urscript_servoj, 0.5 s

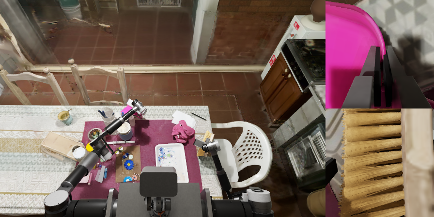R joints 114 -79 -108 -105 -3 103 42, 481 -324 47, 45 -23 -86, -45 -89 0, 77. L joints -142 -97 145 -44 -18 69 -15, 775 189 56, 40 5 -91, -45 -86 -25, 2. Camera -85 -9 1349, 56 0 -83, 0 -100 0
servoj([1.9864, -1.3763, -1.8903, -1.8354, -0.0538, 1.7898, 0.7330]) # right
rq_move(15) # right
servoj([-2.4785, -1.6899, 2.5267, -0.7601, -0.3167, 1.2096, -0.2590]) # left
rq_move(249) # left

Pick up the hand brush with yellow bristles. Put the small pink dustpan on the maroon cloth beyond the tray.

servoj([1.9853, -1.3760, -1.8907, -1.8342, -0.0537, 1.7874, 0.7338]) # right
rq_move(21) # right
servoj([-2.4600, -1.6847, 2.5457, -0.8215, -0.3433, 1.2074, -0.1669]) # left
rq_move(255) # left
